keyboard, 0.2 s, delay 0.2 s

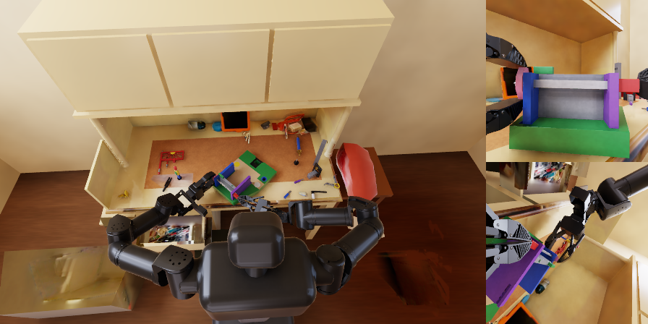R -26 1161 558, -86 17 48, 34 -50 80, 0. L -166 1159 685, 69 0 72, 1 100 0, 47. Camera 1249, -1 83 55, 100 1 0

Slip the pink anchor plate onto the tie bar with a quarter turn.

L> a1 k3 j3 x44
